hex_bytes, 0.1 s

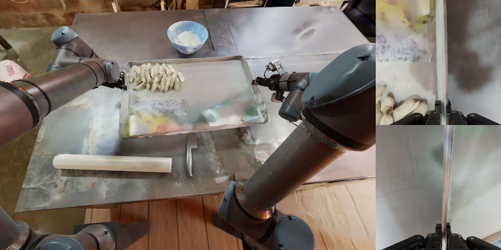R 371 667 593, -36 70 61, -92 -39 -9, 7. L -299 670 541, 38 92 5, -92 39 -9, 8. Camera 756, 3 89 45, 100 -3 0

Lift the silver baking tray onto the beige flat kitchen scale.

81184581B800800800FFA7F88477E6800800800FFF
